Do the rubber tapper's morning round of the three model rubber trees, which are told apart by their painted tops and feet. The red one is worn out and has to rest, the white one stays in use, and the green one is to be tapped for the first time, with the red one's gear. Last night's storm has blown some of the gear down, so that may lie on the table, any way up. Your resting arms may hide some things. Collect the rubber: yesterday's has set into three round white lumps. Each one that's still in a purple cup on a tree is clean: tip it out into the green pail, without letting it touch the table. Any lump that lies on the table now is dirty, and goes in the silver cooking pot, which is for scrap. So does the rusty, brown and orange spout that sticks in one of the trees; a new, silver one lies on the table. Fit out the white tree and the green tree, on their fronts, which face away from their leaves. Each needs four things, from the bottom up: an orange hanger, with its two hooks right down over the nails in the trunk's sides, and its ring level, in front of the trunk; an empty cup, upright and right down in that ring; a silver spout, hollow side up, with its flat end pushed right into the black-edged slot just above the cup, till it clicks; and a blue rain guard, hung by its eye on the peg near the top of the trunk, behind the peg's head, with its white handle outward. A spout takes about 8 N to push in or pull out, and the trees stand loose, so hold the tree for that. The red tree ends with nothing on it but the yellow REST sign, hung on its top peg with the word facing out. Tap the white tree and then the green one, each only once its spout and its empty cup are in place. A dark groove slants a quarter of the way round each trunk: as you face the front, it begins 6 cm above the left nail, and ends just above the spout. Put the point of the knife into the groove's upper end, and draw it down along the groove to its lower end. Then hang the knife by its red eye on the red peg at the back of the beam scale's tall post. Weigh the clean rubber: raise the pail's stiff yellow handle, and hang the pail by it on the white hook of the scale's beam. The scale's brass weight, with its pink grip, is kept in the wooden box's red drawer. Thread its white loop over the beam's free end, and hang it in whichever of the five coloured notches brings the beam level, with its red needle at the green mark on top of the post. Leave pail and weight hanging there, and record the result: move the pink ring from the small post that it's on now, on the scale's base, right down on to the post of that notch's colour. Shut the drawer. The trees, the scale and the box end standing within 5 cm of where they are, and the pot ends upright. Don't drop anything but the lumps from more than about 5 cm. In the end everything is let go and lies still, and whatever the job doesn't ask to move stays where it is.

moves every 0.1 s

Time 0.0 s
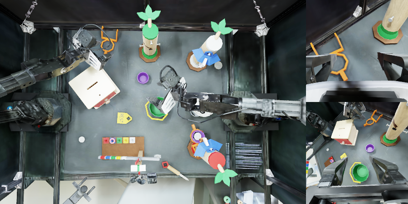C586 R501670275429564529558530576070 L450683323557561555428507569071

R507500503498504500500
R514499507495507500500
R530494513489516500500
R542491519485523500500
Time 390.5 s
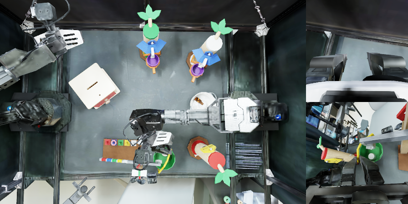C586 R517674210554548431426566488006 L418663329487576564402500481034

R498497500
R498497500
R498498501
R498497501
R499497501
R498498500
R498498500
R498497500
R498498501
R498497500
R498498500
R499498501
R498497500
R498497501
R499497501
R499497501
R498498500
R498497500
R499497501
R499497501
R498497501
R498497500
R494497500499503502494
R490497501498506503494
R487497500498506503494
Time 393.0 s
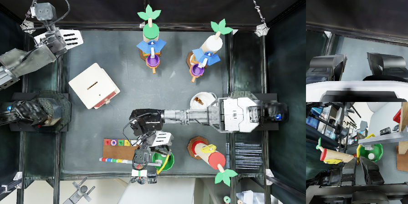C586 R516674209552548430425565489006 L418663329487576564402500481034

R486498502499506503494
R489498502500503502494
R491498500500500501494
R493498500500498500494
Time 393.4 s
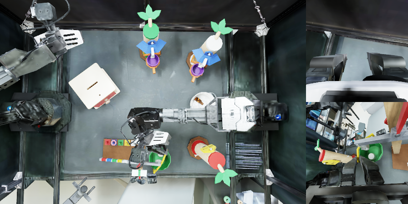C586 R513675209550549428424564491006 L418663329487576564402500481034

R494498500
R494498500500498500494
R494498499
R496499500500498500494
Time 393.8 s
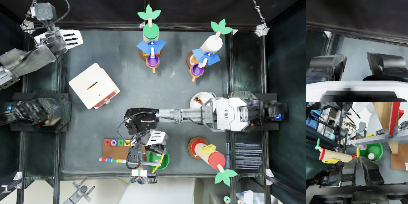C586 R511675210552548430425565489006 L418663329487576564402500481034

R497499500
R497499500
R498498500
R498497501
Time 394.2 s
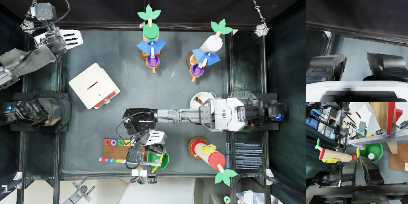C586 R511676210553548430426566488006 L418663329487576564402500481034

R499497500
R499497500
R498498500
R499497500
R499497500
R498498500
R499497500
R499498500
R499497500
R499497500
R499497499
R499497500
R499497500
R498497500
R499497500
R498497500
R499497500
R499497500
R499497500
R499497500
R499497500
R499497500
R499501500502499502494
R500504500504498503494
R500507499505498503494
R498509500506499504494
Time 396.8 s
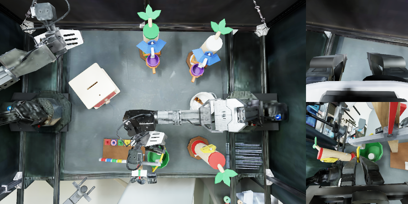C586 R511678210554552433425565490006 L418663329487576564402500481034

R497506501504500503494
R498503500
hold
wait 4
R499498499
